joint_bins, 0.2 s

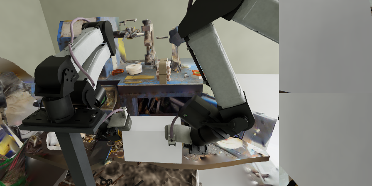R joints 76 150 33 62 26 -33, 145 -14 90, 54 41 -74, 80 3 60, 0. L joints -4 162 9 82 32 86, 147 213 99, 25 -54 -80, -95 2 -31, 0. Camera -315 24 492, 89 21 -41, 18 -98 -9

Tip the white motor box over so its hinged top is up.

114 110 126 103 104 128 0 127 119 124 126 127 124 0
